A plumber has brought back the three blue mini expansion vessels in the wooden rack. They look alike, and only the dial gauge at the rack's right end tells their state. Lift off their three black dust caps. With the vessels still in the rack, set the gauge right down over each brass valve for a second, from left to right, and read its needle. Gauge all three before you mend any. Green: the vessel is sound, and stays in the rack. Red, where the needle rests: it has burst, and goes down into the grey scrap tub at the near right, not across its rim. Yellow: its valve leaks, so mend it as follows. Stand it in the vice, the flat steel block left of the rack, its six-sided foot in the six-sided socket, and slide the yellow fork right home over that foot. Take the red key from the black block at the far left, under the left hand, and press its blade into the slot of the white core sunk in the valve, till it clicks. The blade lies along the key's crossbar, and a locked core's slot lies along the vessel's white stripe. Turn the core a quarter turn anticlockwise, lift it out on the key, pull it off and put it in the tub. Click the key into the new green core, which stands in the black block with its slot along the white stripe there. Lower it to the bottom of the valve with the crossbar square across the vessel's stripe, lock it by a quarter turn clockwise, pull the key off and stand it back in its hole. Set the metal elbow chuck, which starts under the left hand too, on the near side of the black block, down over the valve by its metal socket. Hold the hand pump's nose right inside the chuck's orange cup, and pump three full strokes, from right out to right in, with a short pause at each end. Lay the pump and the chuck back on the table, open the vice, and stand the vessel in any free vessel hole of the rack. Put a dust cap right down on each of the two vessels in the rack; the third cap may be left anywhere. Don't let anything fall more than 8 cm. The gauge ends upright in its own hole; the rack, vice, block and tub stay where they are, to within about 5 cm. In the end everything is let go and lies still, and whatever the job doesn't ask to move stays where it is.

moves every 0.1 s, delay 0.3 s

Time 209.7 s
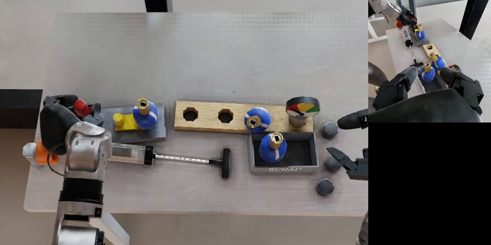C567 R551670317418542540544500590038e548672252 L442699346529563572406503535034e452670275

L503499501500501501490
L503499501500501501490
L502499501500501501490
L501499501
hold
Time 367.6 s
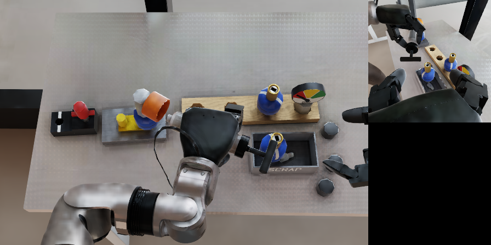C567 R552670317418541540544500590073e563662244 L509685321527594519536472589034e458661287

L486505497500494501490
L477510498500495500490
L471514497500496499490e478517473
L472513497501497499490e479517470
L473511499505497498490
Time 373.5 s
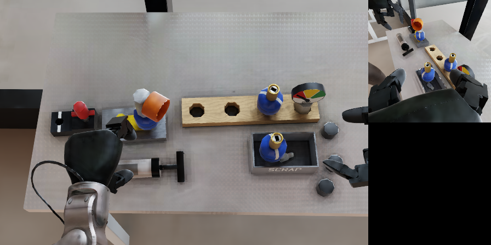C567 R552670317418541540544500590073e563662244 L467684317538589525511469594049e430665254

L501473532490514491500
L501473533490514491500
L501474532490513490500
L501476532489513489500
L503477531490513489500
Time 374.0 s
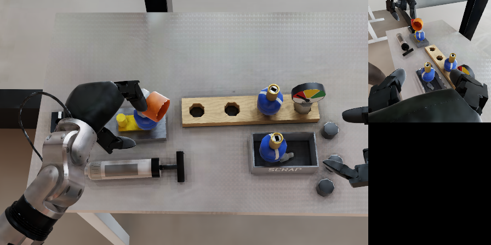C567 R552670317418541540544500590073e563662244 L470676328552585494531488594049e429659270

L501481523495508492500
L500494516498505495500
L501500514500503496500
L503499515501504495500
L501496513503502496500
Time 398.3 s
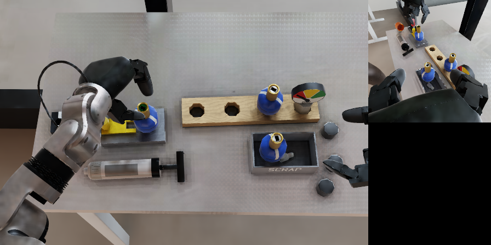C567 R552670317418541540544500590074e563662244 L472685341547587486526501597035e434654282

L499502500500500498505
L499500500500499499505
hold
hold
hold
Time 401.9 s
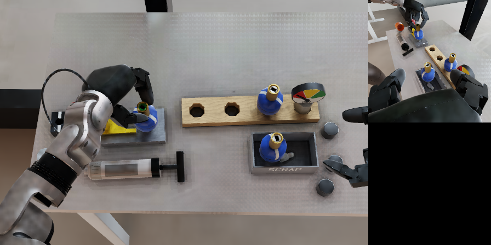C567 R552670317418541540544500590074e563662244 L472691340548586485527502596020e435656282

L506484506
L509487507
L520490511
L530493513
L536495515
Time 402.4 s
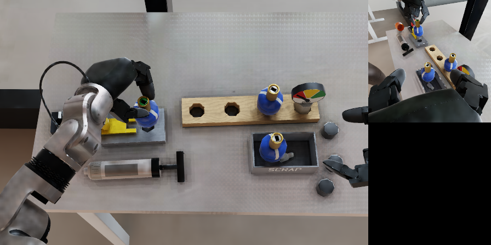C567 R552670317418541540544500590074e563662244 L473685340549586485527502596020e435655283

L533496515
L528496515
L518496511
L513496510
L513496510
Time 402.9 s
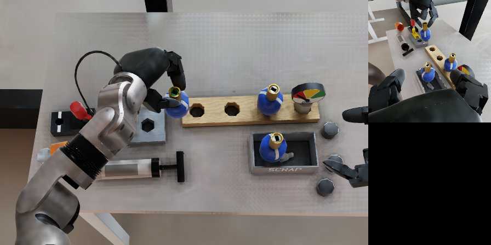C567 R552670317418541540544500590074e563662244 L488684344550585484527501596020e445655289

L514494509
L510498508
L507500507
L507500506
L505499505
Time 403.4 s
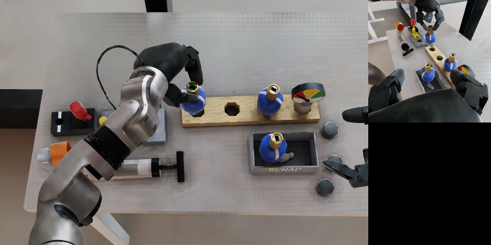C567 R552670317418541540544500590074e563662244 L494685347550585485526502597020e452654292

L503500504
L502501504
L502503503
L502502503
L502498503
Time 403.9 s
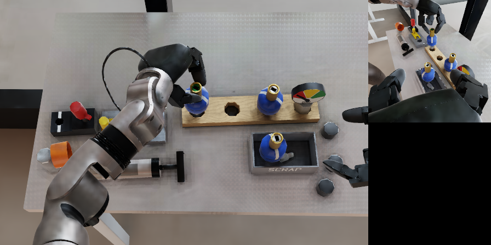C567 R552670317418541540544500590074e563662244 L496688348550585485525502597020e454654292

L502496502
L502495502
L502495502
L502495503
L502495502
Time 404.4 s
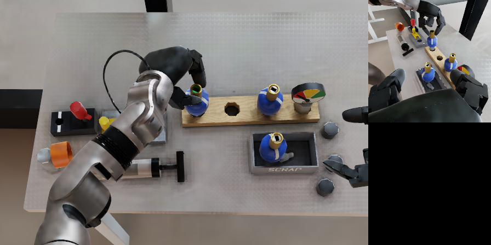C567 R552670317418541540544500590074e563662244 L496689348550586485525502597020e455655292

L501496502
L501497501
L500498501
hold
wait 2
L499501501498500499490
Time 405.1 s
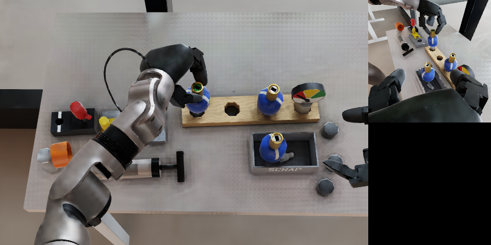C567 R552670317418541540544500590074e563662244 L496688348550586486526500597020e455654292

L499502501496500499490
L499505501496500499490
L501507499497500498490
L501508499
L501509499
L501509499
L501510499
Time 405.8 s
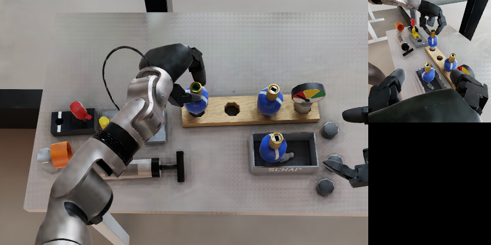C567 R552670317418541540544500590074e563662244 L496690349549586484527502596020e456654293

L499513498
L498513498
L499509498
L500506498
L500504498
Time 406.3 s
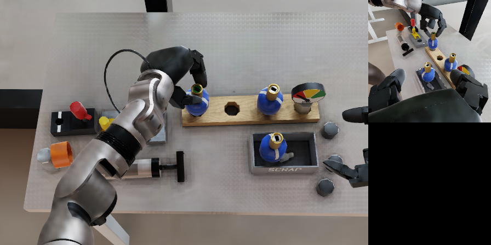C567 R552670317418541540544500590074e563662244 L496692349550585484527502596020e457654293

L500504498
L500504498
L500504498
L500502499
L501501499
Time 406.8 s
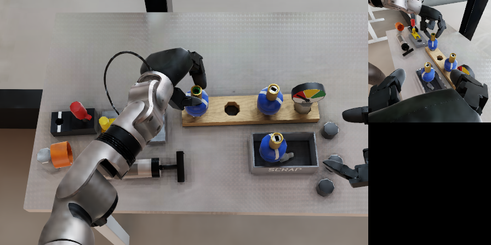C567 R552670317418541540544500590074e563662244 L496693349550585484527502596020e457655292

hold
hold
hold
R500493500 L500500500499500500525
R500486500 L500500500499500500525
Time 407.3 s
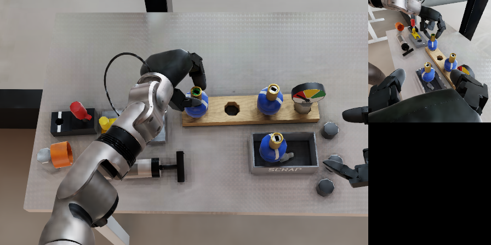C567 R552670317418541540544500590074e563662244 L496694349550585484527502596020e457655292

R501485498498502498500 L500493500500500500519
R502487496497503496500 L500485500500500500513
R506504492495507493496 L497478498501499499510
R509518489494509491500 L492477497500497499508
R511531486492512489493 L483480492501494496506
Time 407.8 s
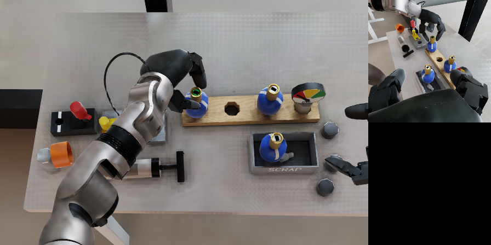C567 R552666317419543540545501589074e564661245 L496693349550585483527503596032e457655292

R510536486491512488494 L476485488500491493505
R508528490493509490495 L478490490501492494505
R507527490493508490492 L478487490502492493505
R508528489493509490493 L472487487502490492505
R508529488492510490495 L466487486502488491505
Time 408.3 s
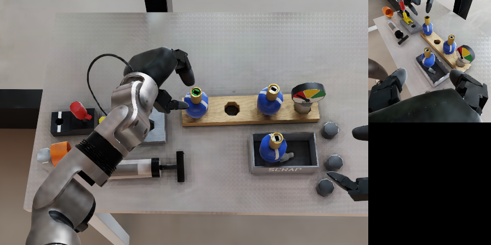C567 R555675312431557545557504582070e563661241 L490686346555582487520502598035e448656289

R509530488492510490492 L466485486503487490505
R510532487492510489493 L466483486503487490505
R509532486492510490495 L465484487503487491505
R509530487492509490493 L466484487504488491500
R508529487492509490494 L463485487504487491500
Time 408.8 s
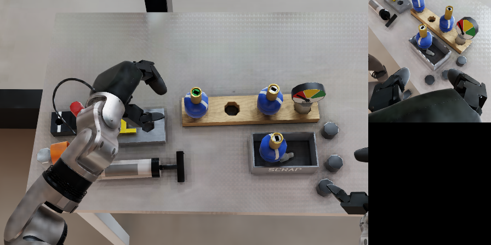C567 R558687307446570547568503574061e560663239 L477683339566575496505501600036e438660280

R508528488492508491500 L464485487503487491500
R505523491494505494500 L463484487503487491500
R503519494497503496500 L461485486503487491500
R501515497499501497500 L462486486503487492500
R500510498 L464486486503488493500
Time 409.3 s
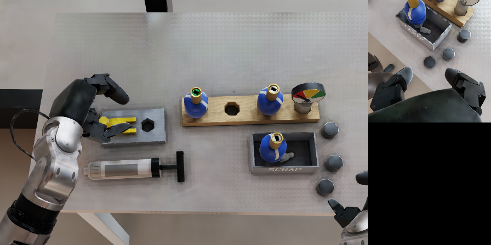C567 R561698302461581544577501564054e556666237 L463678332575565510487499599036e431663267

R500506498 L468487487503489494500
R500503498 L471490487502491494500
R500502498 L475491490502492495500
R500502498 L482494493501495497500
R500502498 L486496494501496498500
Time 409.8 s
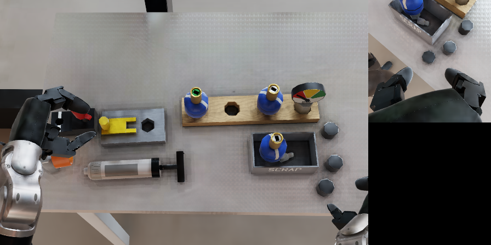C567 R562703302464582544578500563054e555666237 L449674326579555525470500595036e428664257

R500502498 L488497493500496498500
L487498493500496498500
L488498494500496498500
L489499494500496499500
L489500494500497499500
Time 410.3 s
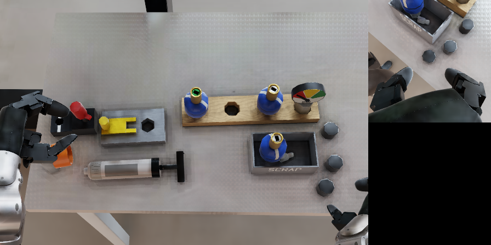C567 R562703301465583544578500563054e555666237 L443671324580551532463500593036e428664252

L489500494499497499500
L491500495
L494501496
L495503496
L496503497
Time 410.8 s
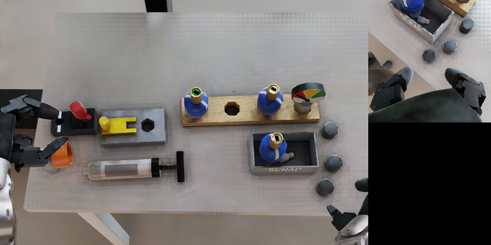C567 R562703301465583544578500563054e555666237 L439670323580548536459500591036e428664250

L496503497
L496502497
L497502498
L498501499
hold
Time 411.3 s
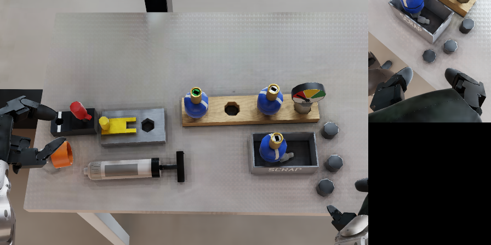C567 R562703301465583544578500563054e555667237 L439670322580548536459501591036e428664250

hold
R495502506
R490503512
R486506517
R486509516
R490508511
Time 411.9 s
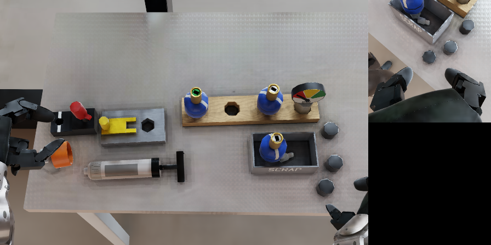C567 R561703303465583544578500563054e554667238 L438670322580549536458501591036e427663250

R494510506
R496512504
R495512505500500501500
R496509505
R498507503
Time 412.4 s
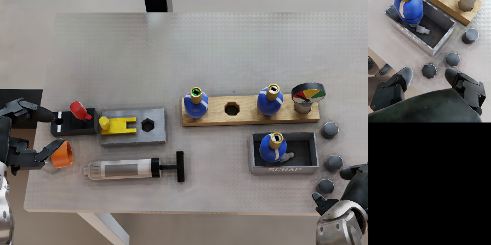C567 R557707308465583543578500562054e552670244 L438670322580549536458501591036e427663249

R499507502
R498507502
R498508502
R498507502
R499503503
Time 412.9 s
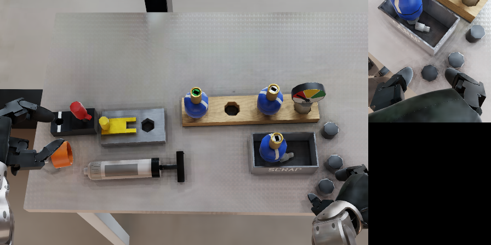C567 R556711308465583543578501562054e550671244 L438670322580549536458501591036e427663249

R499500503
R498499503500499500464
R498499503500499500464
R499499502500499500473
R500499501500500500488
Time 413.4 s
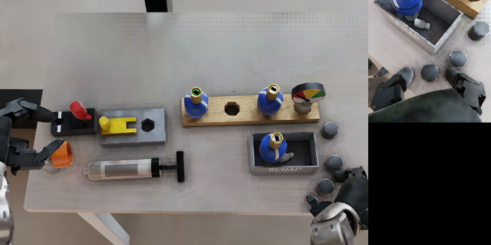C567 R556713308465583543578501562049e549671245 L438670322580549536458501591036e427663249

R500499501500500500491
R500500501500500500492
R499500501500500500492
R499500500
hold
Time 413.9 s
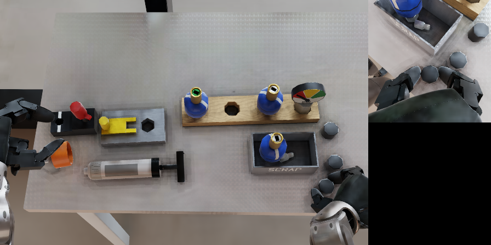C567 R556713309465583543578501562029e550671245 L438670322580549536458501591036e427663249

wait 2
R500490500
R500480500
R500463500
R501453499
R500447499
R499445500500500501490
R490454506504491502490
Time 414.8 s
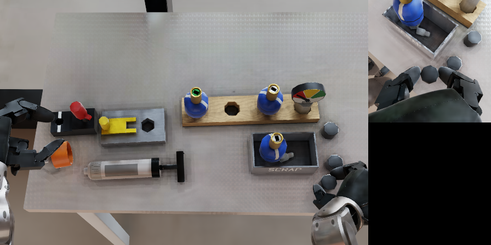C567 R556705309465583543578500563029e551670246 L438670322580549536458501591036e427663249

R488470505499495501490
R478473510497493501490
R470481515495491500490e528465544
R461482522495487499490e525463553
R458488518493486502490e517467548
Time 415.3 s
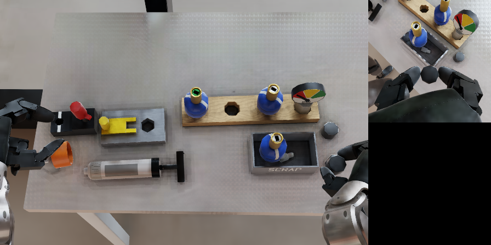C567 R553687311461581544573498569029e558666253 L438670322580549536458501591036e427663249

R456492516493484503490
R459500515493484503490
R468506513496486502490
R471504517498486501490e496483525
R470502520499485500490e495481526
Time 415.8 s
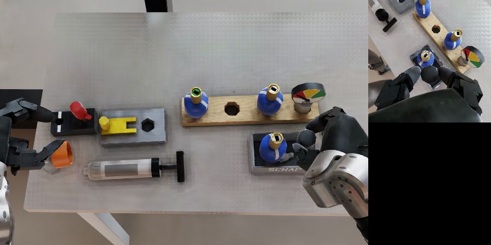C567 R539681321455583534557498582029e564656268 L438670322580549536458501591036e427663249

R474501519500487500490
R473503519499487500490
R470502521499486500490
R471499522500487500490
R472499522501486500490
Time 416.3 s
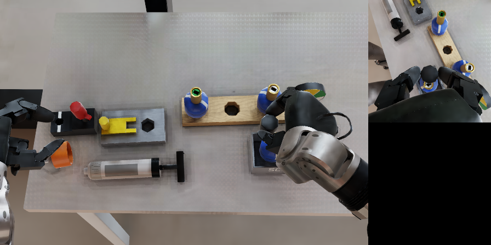C567 R526682328448583520536501593029e561649280 L438670322580549536458501591036e427663249

R471499523501485500490
R473497523501487501490
R473498523501487500490
R472497524501486500490
R472495524502486500490
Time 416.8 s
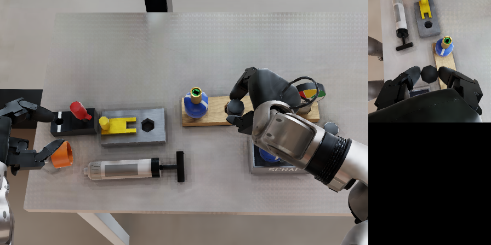C567 R512682337445583506513502599029e553644289 L438670322580549536458501591036e427663249

R486496518502493500490
R488495515502494501490
R487493515502494501490
R484492516502493501490
R492492514502497501490
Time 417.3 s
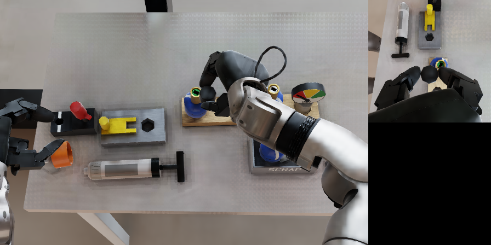C567 R501684343445584495494503600029e544641295 L438670322580549536458501591036e427663249

R494495511502498501490
R495496510502498501490
R494496509503499501490
R497497509503500501490
R498498508
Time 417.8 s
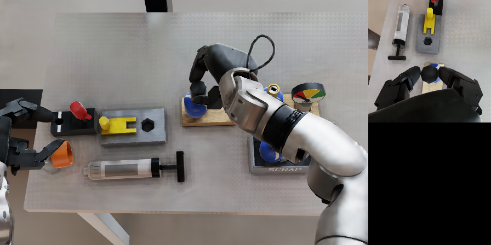C567 R497685346446583490486503599029e539641296 L438670322580549536458501591036e427663249

R499500507
R500501505
R500499505
R500496506
R500494506
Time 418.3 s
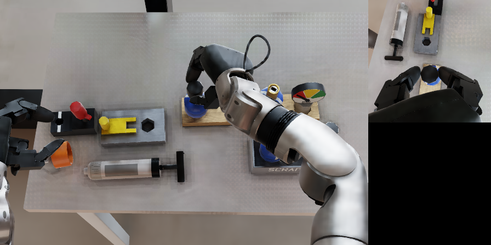C567 R496687347446584490485502599028e537642296 L438670322580549536458501591037e427663249

R500493506
R499493506
R499493505
R499494505
R499494504
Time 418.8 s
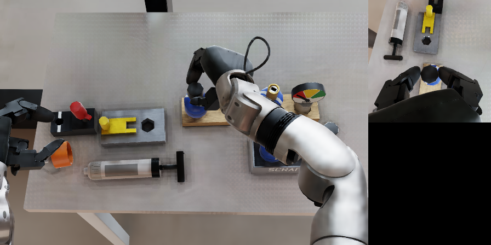C567 R496688347446584490485502599028e537643296 L438670322580549536458501591037e427663249

R500496503
R500498501
hold
hold
R501502500500499500490
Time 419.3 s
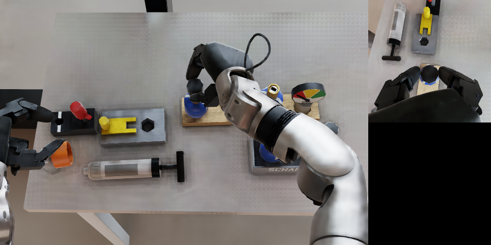C567 R496686349445583491485501599028e537642296 L438670322580549536458501591037e427663249

R502504499
R502504499
R502504498
R502504498
R502504498
R502504498
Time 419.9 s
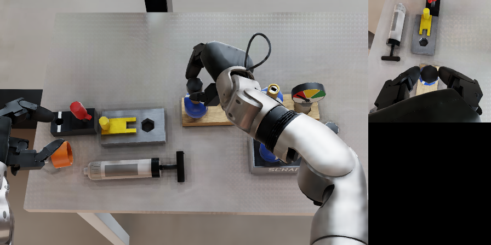C567 R495686349445583492485500599028e537642296 L438670322580549536458501591037e427663249

R502504498
R501503499
R501502499
hold
hold
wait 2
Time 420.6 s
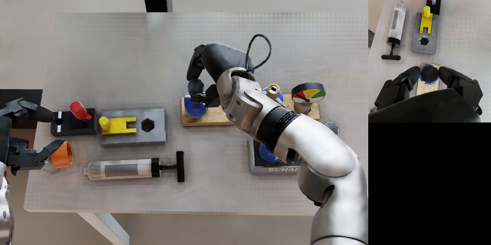C567 R496687349445583491485500599028e537643296 L438670322580549536458501591037e427663249

R500502500
R500504500500499501490
R500506501
R499506501
R499504501
R499502500
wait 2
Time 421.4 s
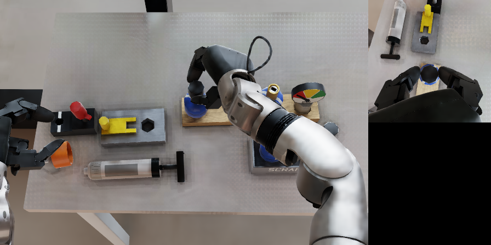C567 R496689349445583491484500599028e537644296 L438670322580549536458501591037e427663249

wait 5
R500504500
R500507500
R500505500
R500505501
R500506501
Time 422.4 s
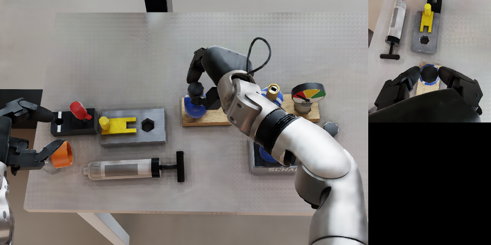C567 R496690349445583490484501599028e536644296 L438670322580549536458501591037e427663249

R501505501
R501502501
hold
hold
hold
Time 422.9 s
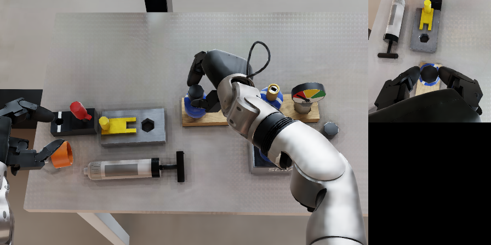C567 R496692349445583490484501599028e535646295 L438670322580549536458501591037e427663249

hold
R500500500500500499520
R500500500500500499520
R500500500499500500514
R499499500500500500510
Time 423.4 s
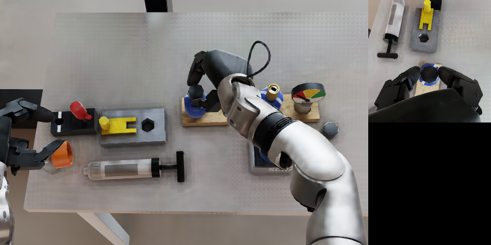C567 R496692349445583490484501599029e535646295 L438670322580549536458501591037e427663249

R499499500500500500507
R499499500500500500506
R499499500500499500505
R499499500500499501505
R499491500500500501505
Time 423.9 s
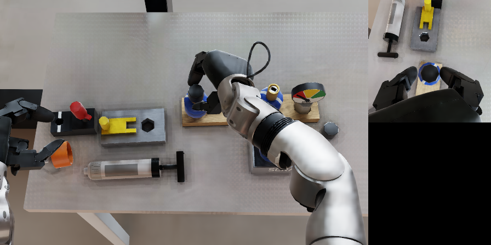C567 R496693349445583490484501599038e535645295 L438670322580549536458501591037e427663249

R500483500500500500505
R503467499500500500505
R505456498500500500505
R517464492499500499505
R526477486499499497505
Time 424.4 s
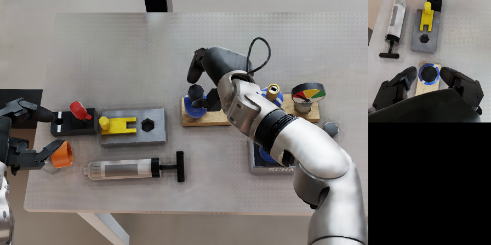C567 R496689349446583490483500599039e537643296 L438670322580549536458501591037e427663249

R527488486499499497505
R526496485500498497505
R530504484500498497505
R535508484500498496505
R536507485501498496506
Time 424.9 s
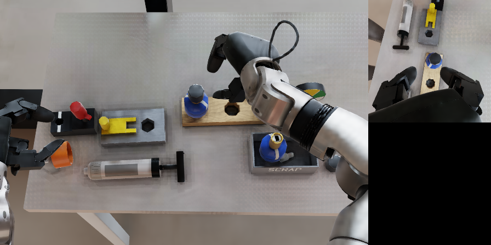C567 R506676346449586491483500599039e549635294 L438670322580549536458501591037e427663249

R535506486502498496506
R537507486502499495505
R536507486502498495506
R537507486502498495505
R537507486502498496505e520500476
